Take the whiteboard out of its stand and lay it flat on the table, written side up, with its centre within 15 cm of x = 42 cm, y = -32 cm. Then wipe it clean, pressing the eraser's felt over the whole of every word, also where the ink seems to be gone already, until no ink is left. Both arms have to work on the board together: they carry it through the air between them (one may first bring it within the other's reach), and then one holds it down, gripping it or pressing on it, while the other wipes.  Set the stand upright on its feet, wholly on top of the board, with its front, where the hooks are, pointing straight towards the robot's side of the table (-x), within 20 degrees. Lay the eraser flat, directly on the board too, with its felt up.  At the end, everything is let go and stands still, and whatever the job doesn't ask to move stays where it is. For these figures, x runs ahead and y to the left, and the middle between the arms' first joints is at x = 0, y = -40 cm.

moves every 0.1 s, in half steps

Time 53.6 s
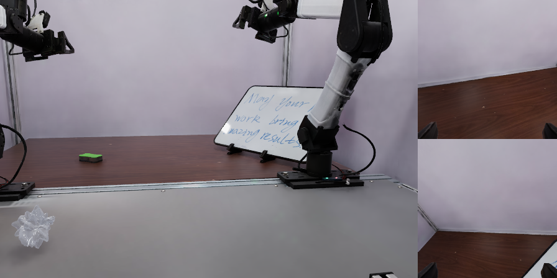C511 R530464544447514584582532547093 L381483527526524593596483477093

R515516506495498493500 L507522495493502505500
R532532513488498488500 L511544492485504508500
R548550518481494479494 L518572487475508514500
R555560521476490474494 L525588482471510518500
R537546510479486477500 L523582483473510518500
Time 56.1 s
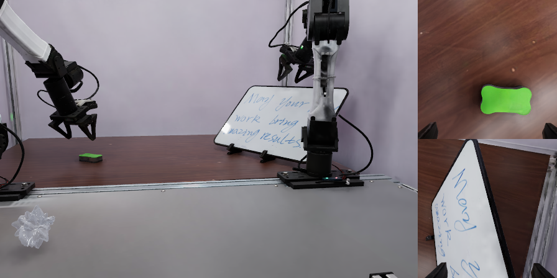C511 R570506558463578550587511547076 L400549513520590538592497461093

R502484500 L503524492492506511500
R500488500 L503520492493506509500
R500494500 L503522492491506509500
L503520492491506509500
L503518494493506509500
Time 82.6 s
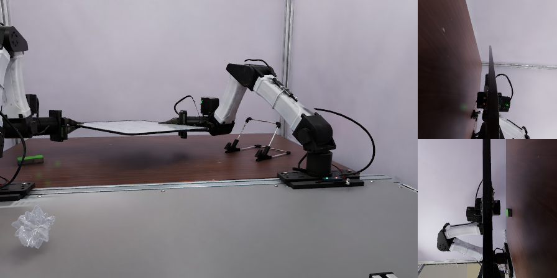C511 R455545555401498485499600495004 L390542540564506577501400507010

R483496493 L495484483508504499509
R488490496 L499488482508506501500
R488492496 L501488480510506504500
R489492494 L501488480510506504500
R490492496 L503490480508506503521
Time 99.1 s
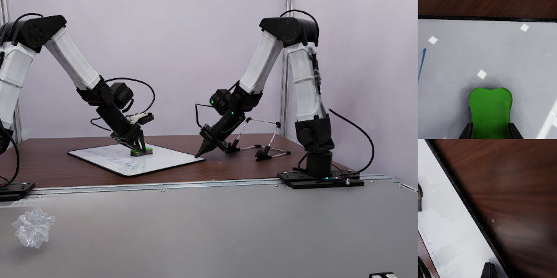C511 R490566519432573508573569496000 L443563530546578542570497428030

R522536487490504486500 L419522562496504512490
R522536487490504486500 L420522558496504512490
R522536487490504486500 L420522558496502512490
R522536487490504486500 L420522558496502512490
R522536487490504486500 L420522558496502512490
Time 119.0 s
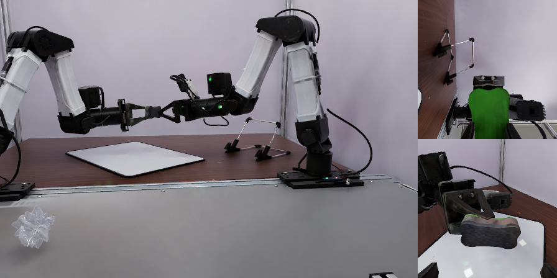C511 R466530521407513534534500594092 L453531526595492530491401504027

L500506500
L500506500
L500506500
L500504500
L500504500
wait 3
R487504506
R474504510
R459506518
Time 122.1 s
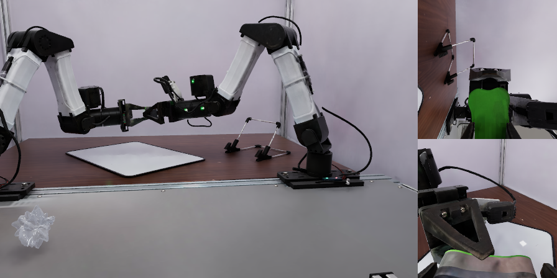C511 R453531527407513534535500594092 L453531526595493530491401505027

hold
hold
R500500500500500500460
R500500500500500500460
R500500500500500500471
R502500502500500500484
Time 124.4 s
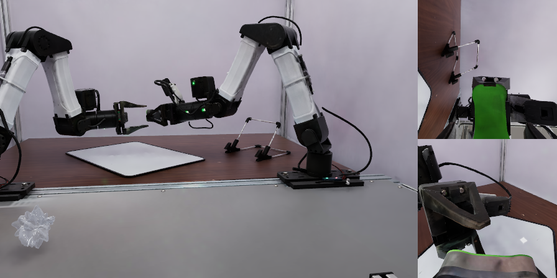C511 R455534525407516534534500594065 L447534526594495533493401508060

R544492481494502489490 L420472481506502499500
R539492486493504483490 L423450476512500502506
R534510489488504474490 L425434472515500506506
R532528489485504469490 L429436473515498510500
R532538489482506463490 L426440478514494516506
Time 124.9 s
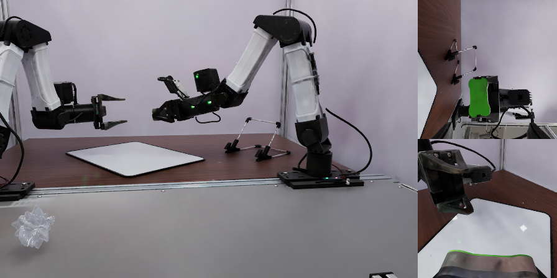C511 R460534523410528533535503593065 L431527524593496537495400502067

R530536491482506461490 L428454481508490524506
R526528492484506463490 L434466480504490525500
R523518494486506463490 L432468481504488527506
R524518492486506463490 L430474481502488529506
R524518490485504465490 L432484481498488528500
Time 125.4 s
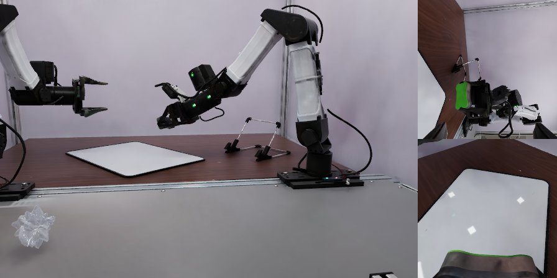C511 R465540522420550533541505591065 L416517523588505548509401494077

R525520486486504463490 L430478479498486528506
R525520484484502461490 L430470481502486529506
R521514483486502463490 L438464484502488527500
R525520482482502459490 L439460486504488525500
R532532479479504454490 L441464487502488525500
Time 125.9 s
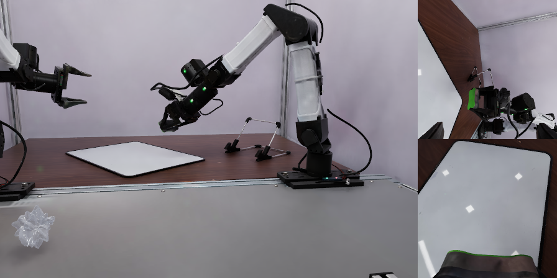C511 R467542522431565530544506590065 L404511522581516556524403493083

R536546475474504447490 L459478488501492518500
R541560474471506441490 L478486488500496512500
R545566471469506438490 L494492489
R552566468468508436490 L499490494
R554562466468508436490 L499484496
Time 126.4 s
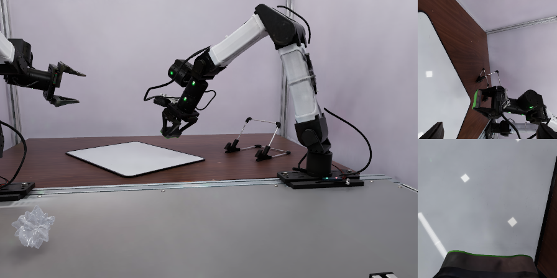C511 R470549520455587521548505587065 L399511520578523559531405495083

R556558466468508436490 L498480498
R558556465468508436490 L498478498
R562552463468508436490 L498480500
R563550461469508440490 L498488500
R561548463471506443490
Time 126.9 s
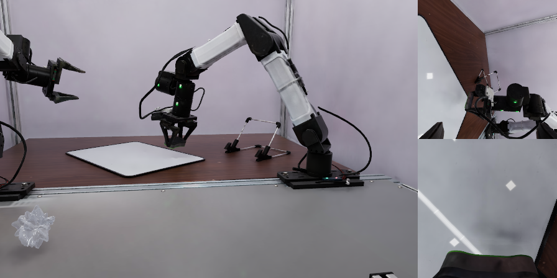C511 R474557518483598507553503584065 L399508520577522559532406493083

R556546464477504454490
R547546469482504463490
R541540472488502474490
R530534478491502480490
R521524481494500487490
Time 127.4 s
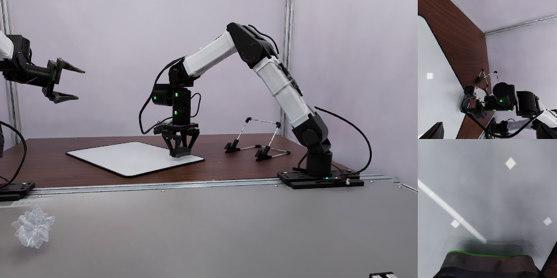C511 R478564516496600500555502583065 L399508520577522559532406493083

R521520483496500489490
R519516483496500489490
R521516483496500489490
R521516481496500487490
R523516481496498487490
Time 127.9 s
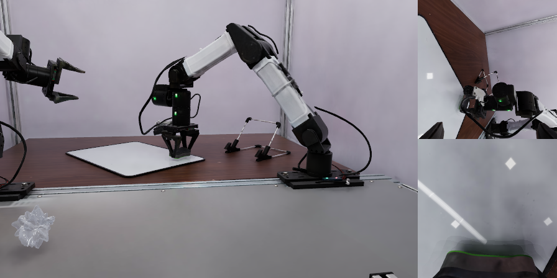C511 R478564516496600501556501583065 L399508520577522559532406493083

R523516481496498487514
R523514483494498489500
R520506487495500491518
R515496492495500493507
R511474496
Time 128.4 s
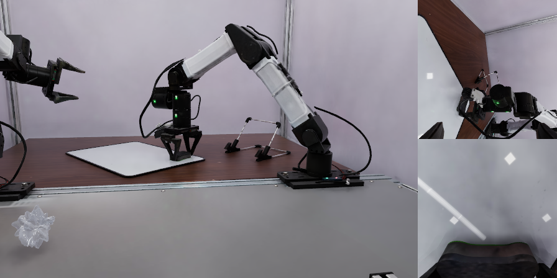C511 R480566514500600499555501583084 L399508520577522559532406493083

R509454497
R512426504502502502500
R515402510507502509500
R512408512508502511500
R527396518513504518500
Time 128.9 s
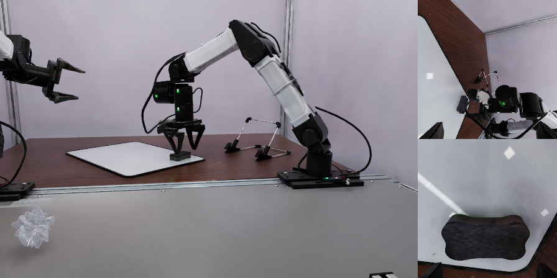C511 R482559513502600498555500583084 L399508520577522559532406493083

R545398521517506521500
R561408524517508521500
R564412530521508523494
R557414535524506528494
R558418533526504528500
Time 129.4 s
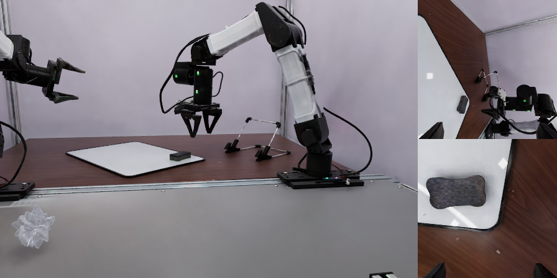C511 R496546515494600506561499579078 L399508520577522559532406493083

R559418536528502529500
R557418537528502529500
R557420537528502529500
R561428538528502529493
R567434535530502529493
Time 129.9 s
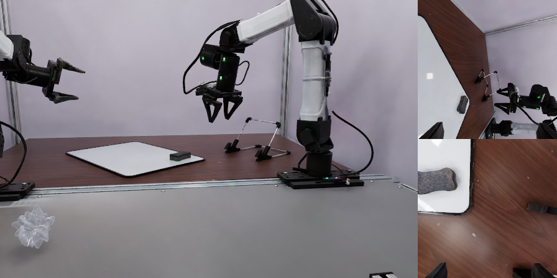C511 R510535519483597518566498575074 L399508520577522559532406493083

R566440533530502529495
R565450535532500531494
R563460536531500533494
R563468534531498533500
R561470536533498534494
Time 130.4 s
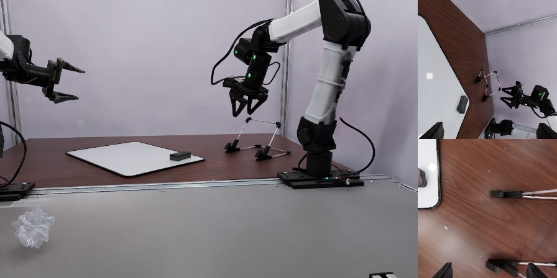C511 R529532523474591532573497568065 L399508520577522559532406493083

R559468538535496534494
R559468540537496534500
R557468539537494534494
R549466536537492532494
R537464532536488528500
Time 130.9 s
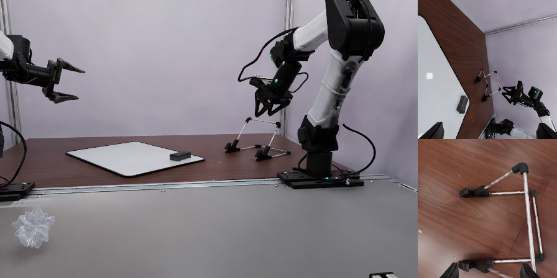C511 R546533528464581546580501560055 L399508520577522559532406493083

R524462530535486524500
R506462525531484519500
R503464523530484517500
R503466519528486515500
R507466519526488512500
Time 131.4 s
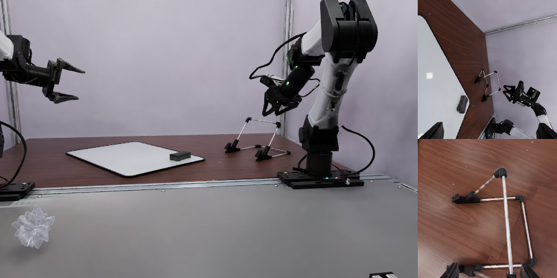C511 R551533530458575551580503560055 L399508520577522559532406493083

R507466519524490512500
R503466517525490510500
R503470517523490510500
R506470515523490510500
R504468515523490508500
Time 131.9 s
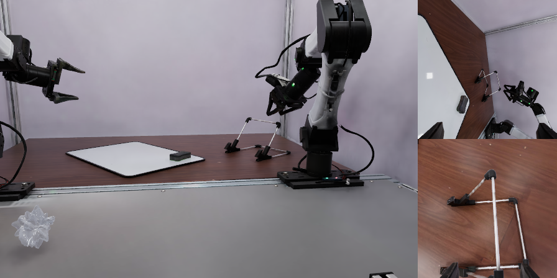C511 R555532531455571555580504560055 L399508520577522559532406493083

R498470514521490507500
R492472513519490505500
R490470511519490505500
R492472511517490505500
R492472511517490505500
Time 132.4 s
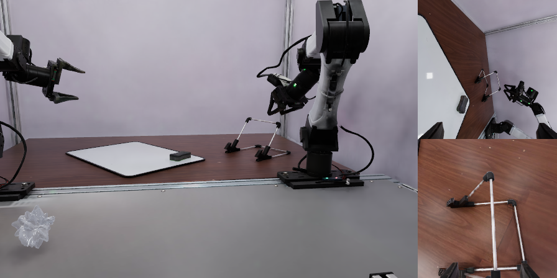C511 R555532531454569555579504561055 L399508520577522559532406493083

R492472511518492503500
R493474509516492502500
R495480507512494502500
R497490504506496501500
hold
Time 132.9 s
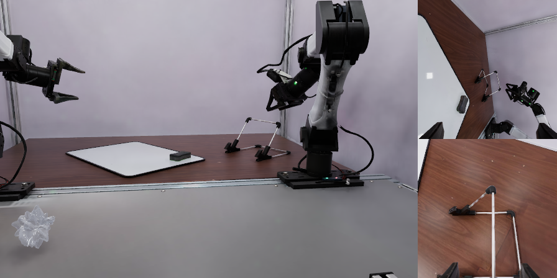C511 R554528533451564559577501564055 L399508520577522559532406493083

hold
hold
hold
R494516511498502500495
R488528522498504500495
R483546534498504500492
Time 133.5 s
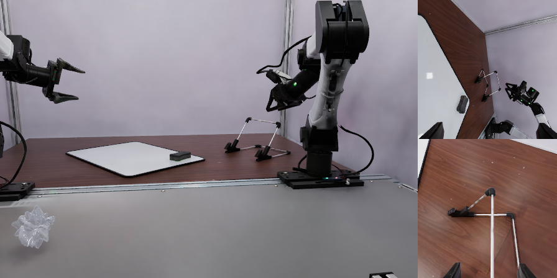C511 R553530534450564558576501565050 L399508520577522559532406493083

R482552538498506500495
R488546541500508498500
R492534539502510498494
R494524536502510498494
R495520530502510498500
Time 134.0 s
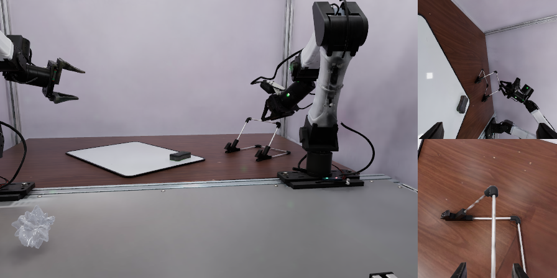C511 R550538539449564557576502565041 L399508520577522559532406493083

R496520524500510498500
R497518520500510498500
R497520518498508498500
R499520516498508498500
R498522516498508498500
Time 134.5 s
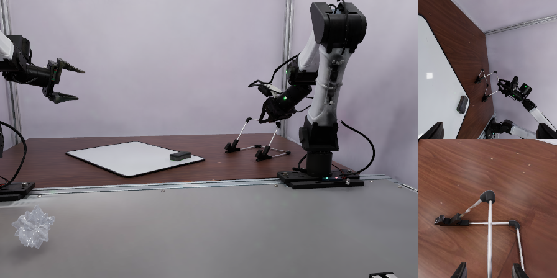C511 R548540542450564559576501565041 L399508520577522559532406493083

R498518512498508500500
R501514508498508500500
R503508507498508500500
R503508505496508497500
R504510503496508497500
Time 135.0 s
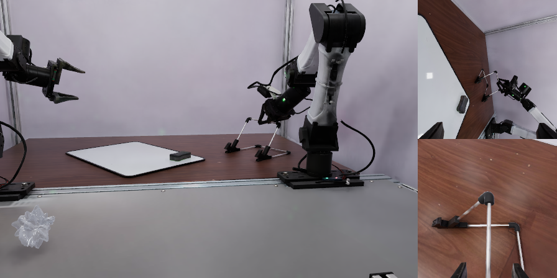C511 R548541543450563559577500564041 L399508520577522559532406493083

R504510503496506497500
R504508501496506499500
R504506501
R502504500
hold
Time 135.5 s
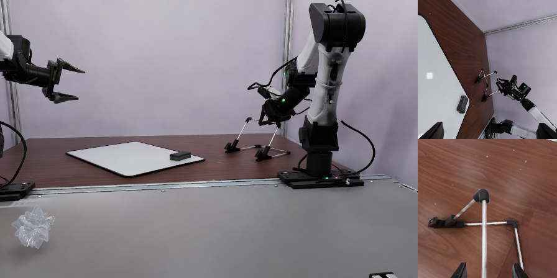C511 R548542544452564560579501562041 L399508520577522559532406493083

hold
hold
hold
hold
R498500500500498500460
R498500500500498500460
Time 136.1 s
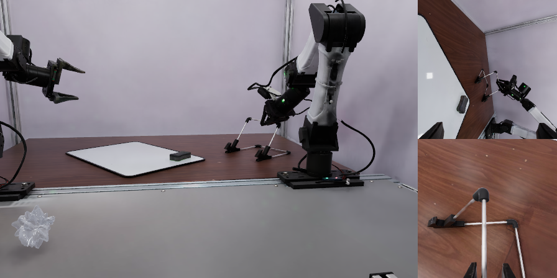C511 R548542543453565560579501561013 L399508520577522559532406493083

R498500500500498500477
hold
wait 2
R498476500
R498454500
R492418499502496500498
